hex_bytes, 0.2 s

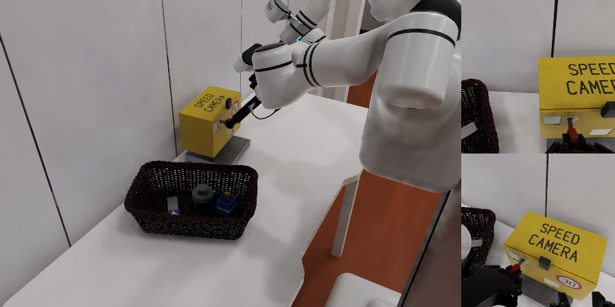R 67 501 1048, -60 80 -1, -2 -1 100, 35. L 3 576 948, -56 77 31, 48 0 88, 10. Camera 731, 0 58 81, 100 0 0

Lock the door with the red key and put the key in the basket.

8008008008008008006BD8287F98008038237F6FFF
